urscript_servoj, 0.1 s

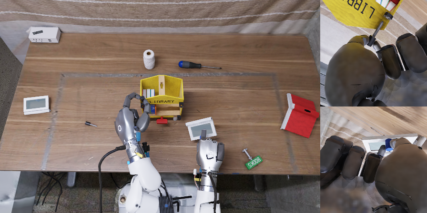R joints -90 -16 -31 -118 -98 -48 -13, 418 -146 93, 70 -4 -71, -63 42 -65, 12, tips -32 -154 229, -29 -171 229, -14 -149 134, 6 -152 126, 27 -156 120. L joints 78 1 33 -129 43 37 35, 506 82 259, 84 -47 -25, 49 87 0, 12, tips -37 155 228, -37 173 227, -9 137 133, 10 139 129, 36 142 125. Camera 108 25 1037, 43 -1 -90, -1 -100 0
servoj([-1.5669, -0.2774, -0.5461, -2.0553, -1.7127, -0.8379, -0.2200]) # right
rq_move(224) # right
set_thumb([-0.032, -0.154, 0.229]) # right
set_index([-0.029, -0.171, 0.229]) # right
set_middle([-0.014, -0.149, 0.134]) # right
set_ring([0.006, -0.152, 0.126]) # right
set_little([0.027, -0.156, 0.120]) # right
servoj([1.3526, 0.0189, 0.5823, -2.2596, 0.7435, 0.6460, 0.6119]) # left
rq_move(223) # left
set_thumb([-0.037, 0.155, 0.228]) # left
set_index([-0.037, 0.173, 0.227]) # left
set_middle([-0.009, 0.137, 0.133]) # left
set_ring([0.010, 0.139, 0.129]) # left
set_little([0.036, 0.142, 0.125]) # left

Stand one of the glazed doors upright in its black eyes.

servoj([-1.5583, -0.3152, -0.5799, -1.9920, -1.8102, -0.8298, -0.2890]) # right
rq_move(255) # right
set_thumb([-0.032, -0.155, 0.229]) # right
set_index([-0.028, -0.171, 0.229]) # right
rq_move(255) # left
set_middle([-0.009, 0.137, 0.132]) # left
